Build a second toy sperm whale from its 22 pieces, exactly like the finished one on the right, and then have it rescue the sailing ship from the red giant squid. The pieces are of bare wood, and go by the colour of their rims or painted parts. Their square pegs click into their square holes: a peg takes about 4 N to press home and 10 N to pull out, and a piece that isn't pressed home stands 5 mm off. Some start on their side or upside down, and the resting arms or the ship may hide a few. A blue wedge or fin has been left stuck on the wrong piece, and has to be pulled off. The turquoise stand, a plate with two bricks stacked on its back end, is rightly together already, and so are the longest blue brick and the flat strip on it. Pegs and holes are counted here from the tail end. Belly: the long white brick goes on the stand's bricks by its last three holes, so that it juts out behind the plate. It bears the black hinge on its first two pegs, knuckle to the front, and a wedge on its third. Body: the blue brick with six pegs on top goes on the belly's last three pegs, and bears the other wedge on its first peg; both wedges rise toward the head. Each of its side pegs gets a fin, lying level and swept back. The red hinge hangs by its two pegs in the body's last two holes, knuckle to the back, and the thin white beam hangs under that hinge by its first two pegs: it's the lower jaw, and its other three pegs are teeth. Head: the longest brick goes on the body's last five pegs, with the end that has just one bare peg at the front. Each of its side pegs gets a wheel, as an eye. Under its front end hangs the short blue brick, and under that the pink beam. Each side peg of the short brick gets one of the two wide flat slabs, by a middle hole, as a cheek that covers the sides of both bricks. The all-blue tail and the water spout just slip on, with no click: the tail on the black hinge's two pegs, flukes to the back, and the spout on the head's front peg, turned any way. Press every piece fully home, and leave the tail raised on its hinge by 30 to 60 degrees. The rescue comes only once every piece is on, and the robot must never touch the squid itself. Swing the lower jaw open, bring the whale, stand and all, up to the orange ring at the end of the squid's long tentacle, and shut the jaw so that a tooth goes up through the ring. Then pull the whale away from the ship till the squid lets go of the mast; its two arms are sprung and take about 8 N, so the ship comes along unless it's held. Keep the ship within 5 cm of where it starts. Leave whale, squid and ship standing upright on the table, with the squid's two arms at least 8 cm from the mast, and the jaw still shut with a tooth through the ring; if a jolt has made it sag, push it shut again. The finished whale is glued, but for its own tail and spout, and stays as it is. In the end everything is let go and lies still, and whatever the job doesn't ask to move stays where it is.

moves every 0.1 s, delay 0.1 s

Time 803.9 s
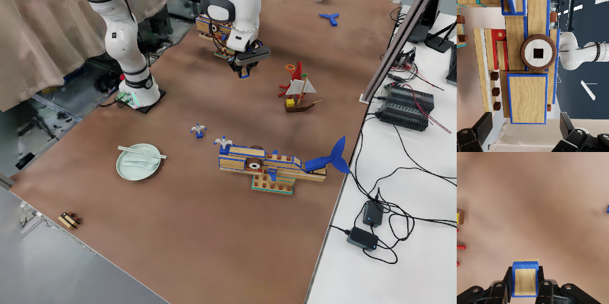C555 R517667476498599510410503457031e407556486 L474688620433501426500400499084e553573686

R540509673499469504490e548513540
R525507630500478503490e535511531
R508512684501469505490e539516546
R501509633500478504490e528513536
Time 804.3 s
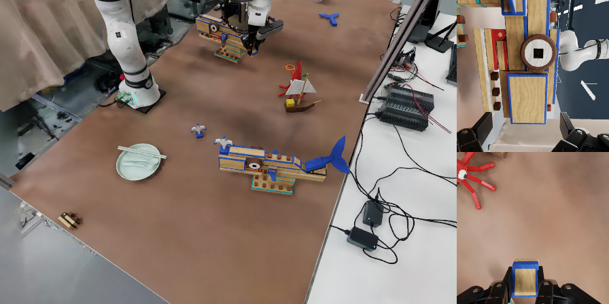C555 R523669517493599510423501436031e416559495 L474688620433501426500400499084e553573686

R480513663501474505490e528518545
R484510606501483504490e520513531
R469510615502482505490e517515533
R471508591502486504490e512512527
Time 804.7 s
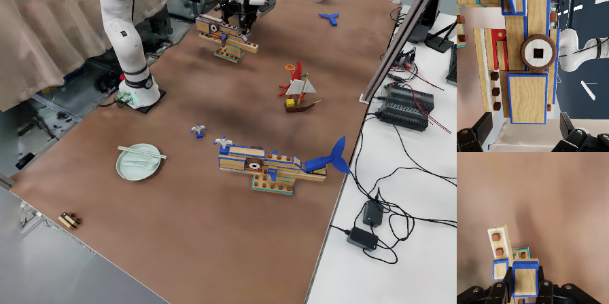C555 R514674565486599509444500417031e423563507 L474688620433501426500400499084e553573686

R480504559501491503490e508508518
R491501528500497501490
R500498505
R504496495
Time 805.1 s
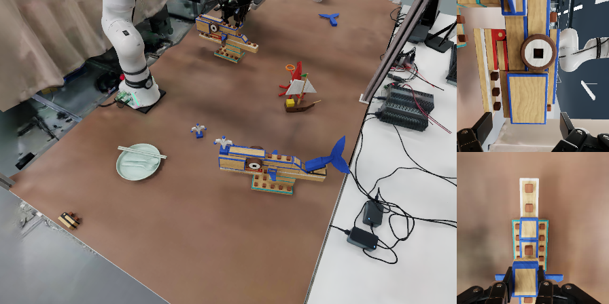C555 R509675577483598509451500413031e424565512 L474688620433501426500400499084e553573686

R503496495
R502496495
R501496496
R500497498
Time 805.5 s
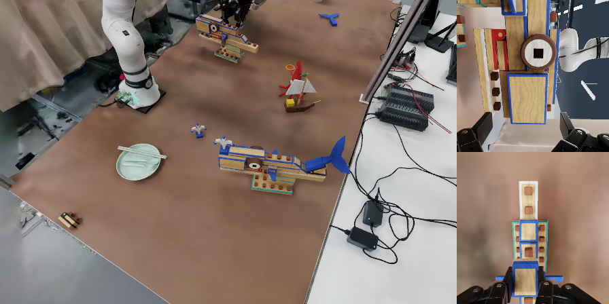C555 R510675576483598509449499414031e425565511 L474688620433501426500400499084e553573686

R499498499
R498499500
R498499500
R498499500
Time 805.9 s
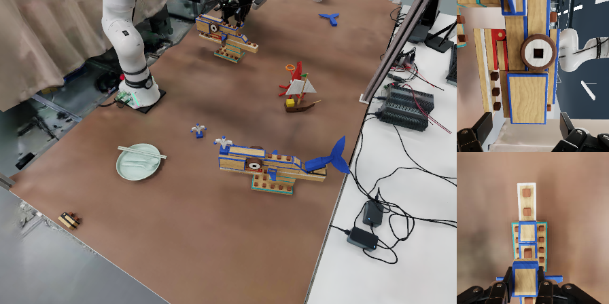C555 R510675576483598509448499414031e425565511 L474688620433501426500400499084e553573686

R498499500
hold
R499499499
R499499498
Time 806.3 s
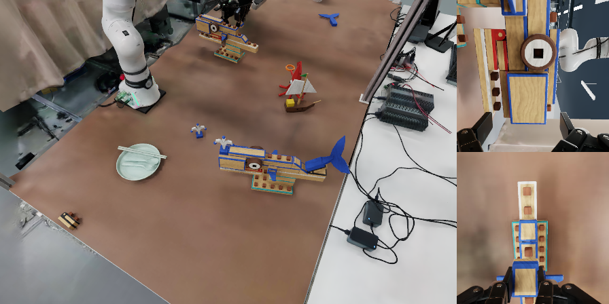C555 R510674576483598509448499414031e425565511 L474688620433501426500400499084e553573686

R500499498
R500499498
R499499498
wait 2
R499501499
R499501498
R499501498
R499501498
R500501498
hold
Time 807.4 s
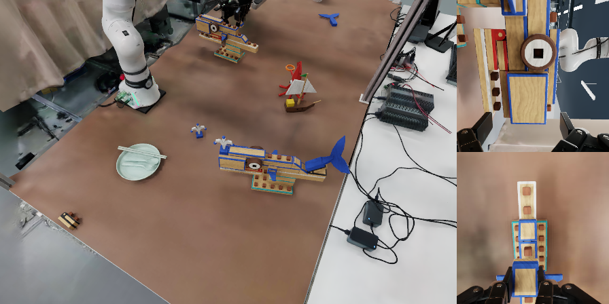C555 R510674576483598509448499414031e424565511 L474688620433501426500400499084e553573686

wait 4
R505506498
R509511495
R510511495
R508513498
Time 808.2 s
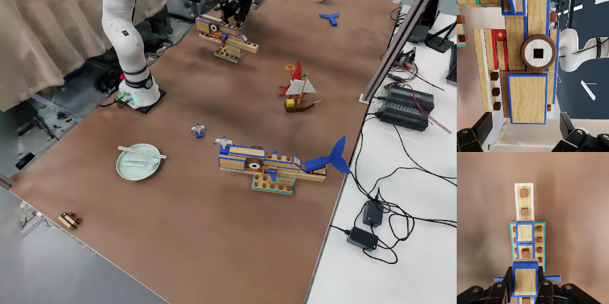C555 R510675574483598509448499415031e424565511 L474688620433501426500400499084e553573686

R507515502
R505517505
R504518506
R505516507
